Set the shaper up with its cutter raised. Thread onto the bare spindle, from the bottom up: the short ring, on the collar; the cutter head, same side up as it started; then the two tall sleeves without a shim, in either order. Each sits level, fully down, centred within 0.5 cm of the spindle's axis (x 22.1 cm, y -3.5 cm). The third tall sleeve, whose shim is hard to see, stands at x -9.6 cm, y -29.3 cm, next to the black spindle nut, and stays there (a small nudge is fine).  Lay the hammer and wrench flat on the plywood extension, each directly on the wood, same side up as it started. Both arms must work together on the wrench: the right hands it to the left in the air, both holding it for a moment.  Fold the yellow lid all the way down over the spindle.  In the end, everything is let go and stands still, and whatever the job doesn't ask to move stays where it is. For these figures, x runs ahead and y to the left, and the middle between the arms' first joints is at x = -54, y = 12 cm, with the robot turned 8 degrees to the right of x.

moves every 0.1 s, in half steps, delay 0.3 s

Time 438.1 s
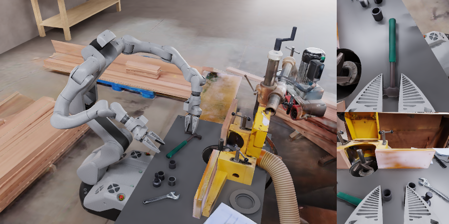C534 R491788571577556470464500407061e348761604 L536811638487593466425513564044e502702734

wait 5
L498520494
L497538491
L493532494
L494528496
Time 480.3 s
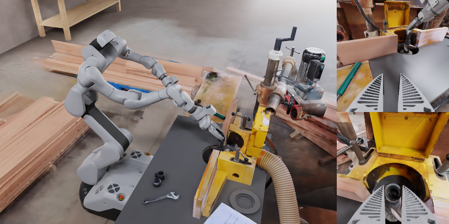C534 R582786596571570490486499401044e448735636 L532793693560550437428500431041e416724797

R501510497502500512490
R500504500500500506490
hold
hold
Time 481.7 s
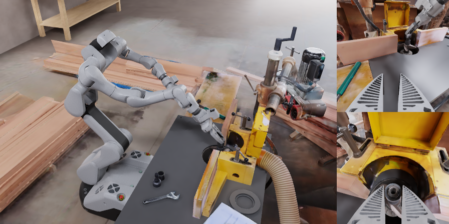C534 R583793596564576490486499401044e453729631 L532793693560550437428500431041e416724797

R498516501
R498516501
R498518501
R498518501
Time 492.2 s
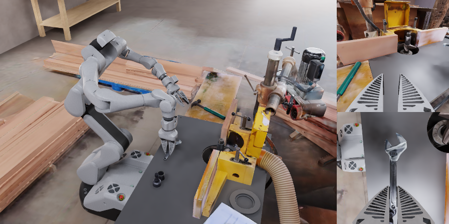C534 R502796573499600500594501466018e423705554 L532793693560550437428500431045e416724797

R554488629501446497490 L444484405502524499500
R546494626500448500490 L442480400502526499500
R544494620497452499490e571478566 L444480405500524500500
R543494618499454498490e567474571 L448480410499522498500
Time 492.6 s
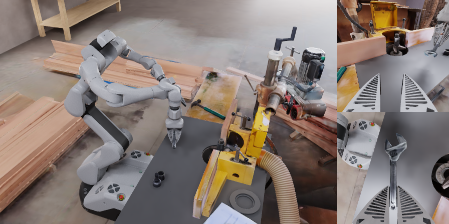C534 R511796598500600501600500502018e436702561 L523791679552550431420499440058e421724797

R540488598501464497490 L461484429499518498500
R530492576499472498490 L472484446501514497500
R513496540500486500490 L488490473502508499500
R505498513e508488510 L497494491e502508495
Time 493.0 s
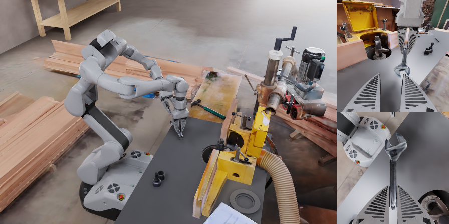C534 R519795621500600500594500534018e448700573 L511788660540550423411499454058e430725795

Re503488503 Le495510498
R505494502
R504494505
R503496503
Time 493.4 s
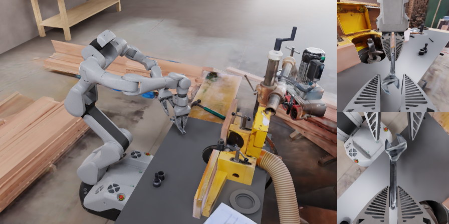C534 R521795628499600501591500542018e452699578 L509786655536550421409500458058e435725794

R503498503
hold
hold
hold
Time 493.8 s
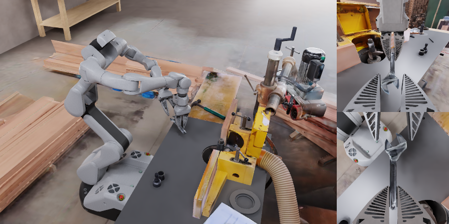C534 R521795628500600500591500542018e453698579 L509786655536550421409500458058e434726794

hold
L510504481500500500482
L518506462500500500482
L532500454499500498492
L535498455
L536496464
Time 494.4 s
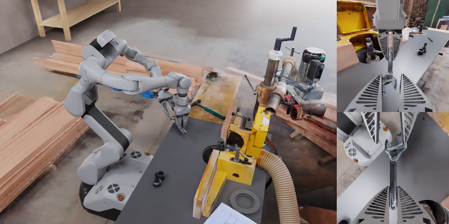C534 R521795628500600501591500542018e453698579 L508788652535551421409499459043e437728793

L527492480
L520500486499500498500
L512512485
L514510486
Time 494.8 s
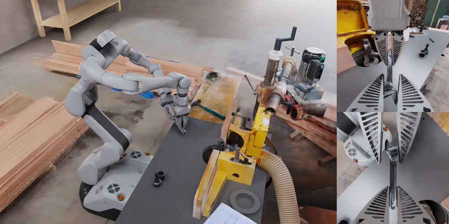C534 R521795628500600501591500542018e453698579 L512789644535550421409499459039e445733787

L514502491
L511504494
L507508495
L508508497
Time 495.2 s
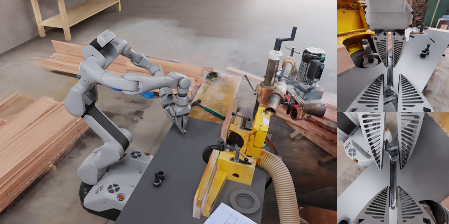C534 R521795628500600501591500542018e453698579 L514791641534550421408499460039e448735785

L509508497
L509508495
L507506495
L505502496
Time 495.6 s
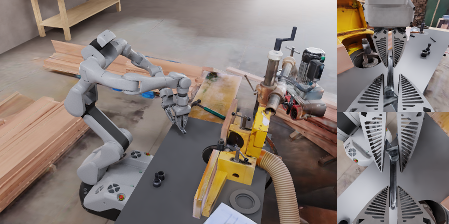C534 R521795628500600501591500542018e453698579 L515793640534551421408500460039e449737784

L504498499497500499461
L504496501497500499461
L500500500500500500482
L500500500500500500482
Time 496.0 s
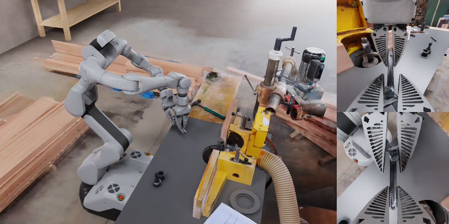C534 R521795628500600501591500542018e453698579 L515794640535550421408500460029e449737783

L500500500500500500482
hold
hold
hold
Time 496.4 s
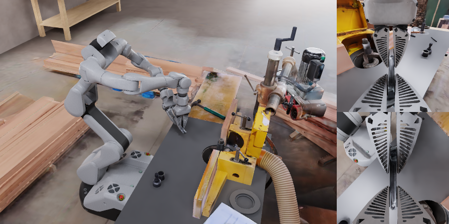C534 R521795628500600501591500542018e453698579 L516794640535550421408500460019e449737783

hold
hold
hold
R499500498500500500528
R499500498500500500528
R499500498500500500523
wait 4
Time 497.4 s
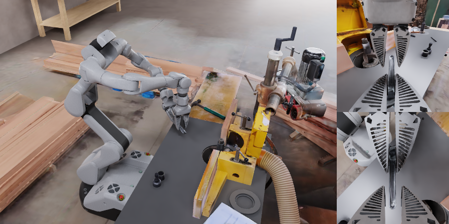C534 R521795628500600501591500542044e453698579 L515794640535550421408500460019e449737783

R504476492
R507454485
R531436467500504489496 L516504520500494500490
R550430452501508478500e477436466 L532510540500488500490
R575436438502514465500e463436452 L548522568500482500490
R593436430503518456500 L557528586501476502490
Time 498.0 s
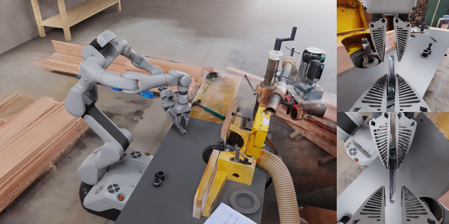C534 R523789626501600501591499542043e452695577 L516794640535550421409500459019e448737784

R590444426502520454500 L564536598501472502490
R586450426502522454500 L564538600501472502490
R582454427503520456500 L568538603501472502490
R580454428505520456500 L570536604501472502490
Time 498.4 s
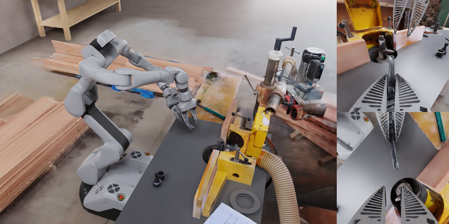C534 R539776616527596502590474534040e445686568 L528797654547549427416501447019e443735787

R579460431505520456500 L570536604501470502490e463520497
R575464432503520456500 L571534602501470502490e468526493
R574466435503520456500e476560486 L572534604500470500490
R574468435506520457500e482570492 L573532605500472500490
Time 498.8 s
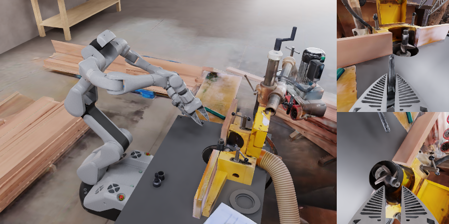C534 R558765602558582499580444521040e436689560 L543803675560550438428501431019e436735789

R571482431506520459500 L566528593500474500490
R572480429505520460500 L559526580500478500490
R574474430504520458500 L539534549500486500490
R577474431504520458500 L525544527499492498490
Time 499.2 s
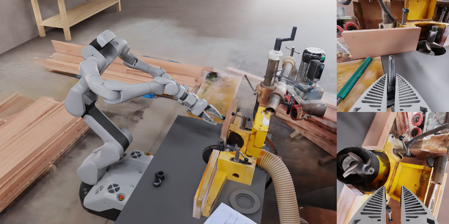C534 R575753590581558493558419510040e432699558 L557810696571550451443500418019e431740787

R574482435503518463500 L509544507
R572484440504516464500 L505534502
R559490457502512471500e526566554 L504524499
R545502471503510480500e525554551 L504520499
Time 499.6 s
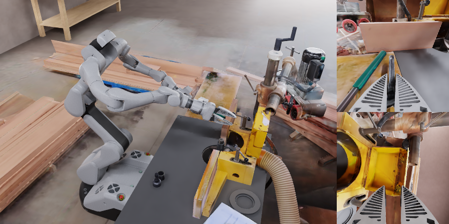C534 R592742576594529482530405501040e434711562 L564818705575550458451500413019e432743785

R522520490504504492500 L502508499
R505520502
R498512501
R497512499
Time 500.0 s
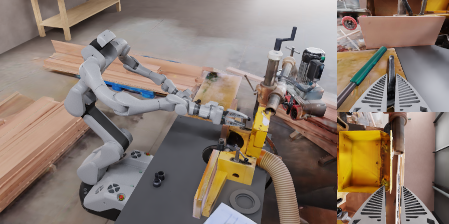C534 R604737567596510474510401498040e439721571 L564823705576550458452500413019e432745783

R498512501
R498512501
R498508501
R500504500
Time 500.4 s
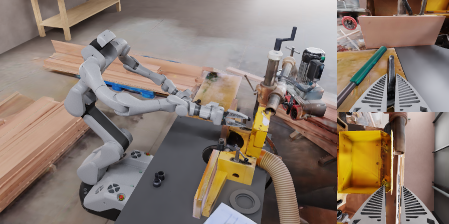C534 R604737567596510474510400498040e440722572 L564823705576550458451500413019e432745783

hold
hold
R521504492 L502500499500500500524
R540506487 L500500500500500500524
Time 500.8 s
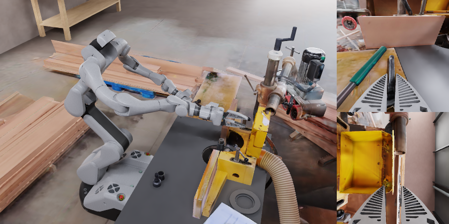C534 R604738567596510474510401497040e440722572 L564823705576550458451500413019e432745783

R545502490500500500484 L496480501500500500521
R543494495499500498484 L489462506
R537492495499500498494 L465462498
R531492497 L442468487
R530490495 L425482476
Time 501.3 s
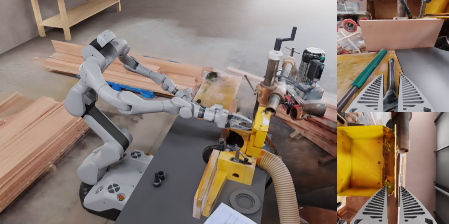C534 R611741564596511474511401497026e444722577 L565819705576549458451500413041e431744784

R530490495 L419494470
R519488499 L426502474
R508486504 L439502480
R503486501 L465506492
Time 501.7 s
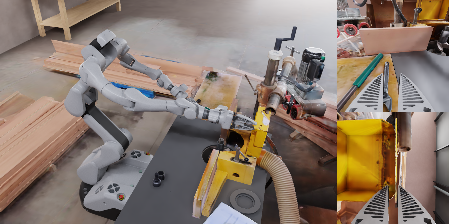C534 R617742563596511474511401497023e449722584 L555811702577548458451500413041e425741788

R502488499 L485508499
R502488499 L494510502
R502488499 L497508503
R502492499 L497508503
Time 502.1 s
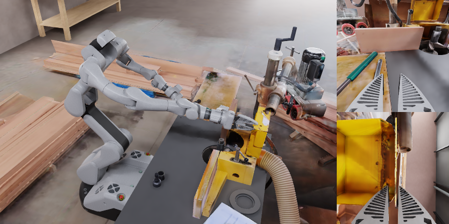C534 R618742563596511474511401497023e451722587 L546809698576549457451500413041e419740788

R501496497 L497508503
L496506501
L498504501
L498504501
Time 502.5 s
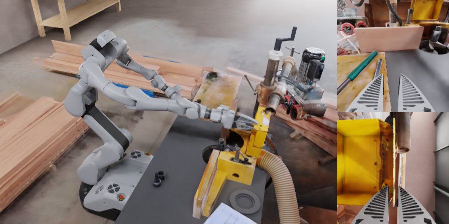C534 R618740563596510474510401497023e451722587 L545810698576549457451500413041e419740789

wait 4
R501498502500500500495
R503498501500500500495
R503500501500500500490
R500500500500500500491
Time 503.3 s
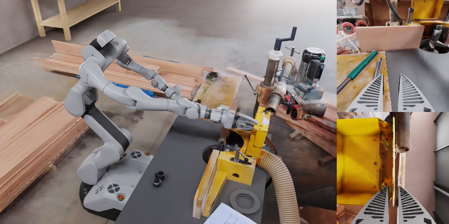C534 R618740563596510474510401497022e451722587 L545810699576550458451500413041e419740789

R500500500500500500495
hold
hold
hold
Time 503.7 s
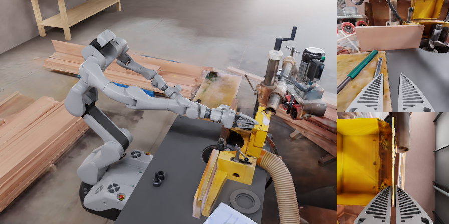C534 R619740563596510474510401497008e451722588 L545811699576550458451500413041e419740789

R500500500500500500495
R500500500500500500495
hold
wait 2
R493498505499500498505
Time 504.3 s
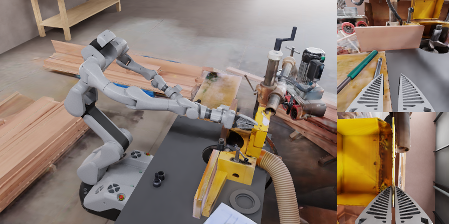C534 R619740563596510474510401497005e451722587 L545811699576550458451500413041e419740789

R486496507498500494500
R479496508497500492500
R479498508497500492500
R469498514495500487500
R456498518494498483500
R450502520493498481500
